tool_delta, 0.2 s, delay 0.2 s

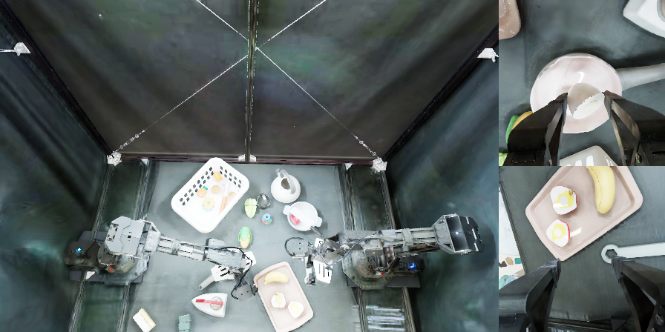R 228 1096 144, -34 89 -30, 16 36 92, 51. L -33 1186 179, -8 100 3, -91 -6 -41, 35. Camera 1247, 2 89 45, 100 -3 0

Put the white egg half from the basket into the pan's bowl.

R500500500500500500501 L497501522500500499493
